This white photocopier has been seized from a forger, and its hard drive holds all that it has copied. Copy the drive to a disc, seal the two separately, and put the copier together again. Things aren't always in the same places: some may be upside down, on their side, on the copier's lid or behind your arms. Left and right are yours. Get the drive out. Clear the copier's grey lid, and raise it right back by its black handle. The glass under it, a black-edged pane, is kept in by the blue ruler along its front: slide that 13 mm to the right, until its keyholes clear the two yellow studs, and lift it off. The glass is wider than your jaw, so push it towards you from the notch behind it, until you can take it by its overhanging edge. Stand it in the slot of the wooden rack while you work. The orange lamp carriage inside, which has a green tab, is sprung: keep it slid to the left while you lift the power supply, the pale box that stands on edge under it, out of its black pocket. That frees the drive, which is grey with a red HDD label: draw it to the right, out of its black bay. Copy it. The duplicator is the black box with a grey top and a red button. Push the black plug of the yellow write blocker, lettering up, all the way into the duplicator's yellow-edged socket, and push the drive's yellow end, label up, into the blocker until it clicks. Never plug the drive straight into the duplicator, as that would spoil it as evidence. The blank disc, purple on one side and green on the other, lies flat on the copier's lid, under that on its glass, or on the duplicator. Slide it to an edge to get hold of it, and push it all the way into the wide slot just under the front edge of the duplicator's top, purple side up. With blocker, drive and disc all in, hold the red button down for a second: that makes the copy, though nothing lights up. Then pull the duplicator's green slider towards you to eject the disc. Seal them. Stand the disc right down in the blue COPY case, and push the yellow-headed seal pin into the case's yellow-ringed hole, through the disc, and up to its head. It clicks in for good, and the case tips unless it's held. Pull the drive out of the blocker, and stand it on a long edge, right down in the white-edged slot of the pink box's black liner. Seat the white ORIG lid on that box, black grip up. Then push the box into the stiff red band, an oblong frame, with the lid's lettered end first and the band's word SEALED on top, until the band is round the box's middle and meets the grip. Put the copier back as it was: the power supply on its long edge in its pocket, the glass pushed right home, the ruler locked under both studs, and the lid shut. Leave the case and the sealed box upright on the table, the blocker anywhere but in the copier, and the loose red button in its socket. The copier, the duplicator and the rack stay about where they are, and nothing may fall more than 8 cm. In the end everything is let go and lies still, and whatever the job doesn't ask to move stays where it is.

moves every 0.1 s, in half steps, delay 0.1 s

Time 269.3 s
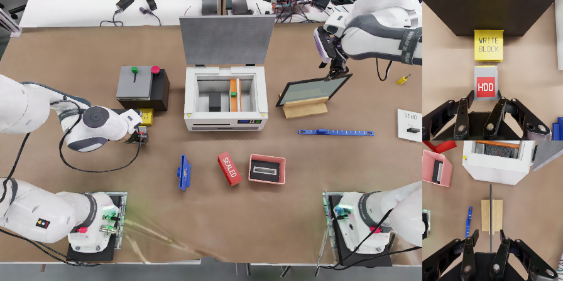C571 R604678381501600498486502599055e637567275 L414732333500599513600501497056e386569285

L511514509
L508512506
L505508503
L502504499
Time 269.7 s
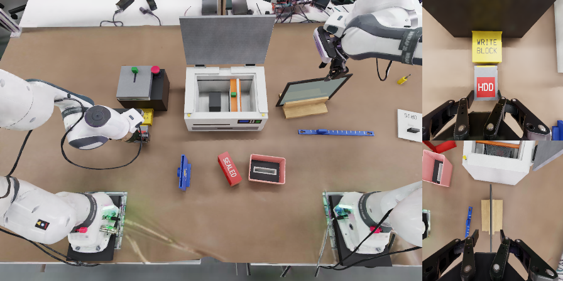C571 R604678381501600498486502599055e637567275 L415734334500599513600500497056e388571287

hold
L499494498
L500494500
L500494500
